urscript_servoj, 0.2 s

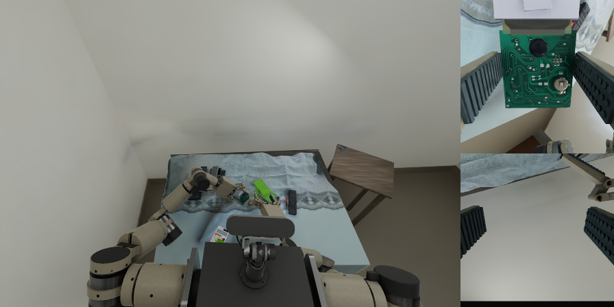R joints 140 -110 16 101 -27 -97 74, 438 -78 249, 89 22 -39, -12 95 28, 75. L joints -144 -103 133 -78 -47 77 -80, 474 11 161, 5 -72 -69, 41 -62 67, 56. Camera -123 67 1183, 66 2 -75, 5 -100 2
servoj([2.4500, -1.9120, 0.2742, 1.7687, -0.4780, -1.6949, 1.2884]) # right
rq_move(1) # right
servoj([-2.5080, -1.8014, 2.3252, -1.3644, -0.8207, 1.3441, -1.3893]) # left
rq_move(65) # left

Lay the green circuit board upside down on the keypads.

servoj([-2.4405, -1.8313, 2.3915, -1.4059, -0.7092, 1.4514, -1.3063]) # left
rq_move(80) # left
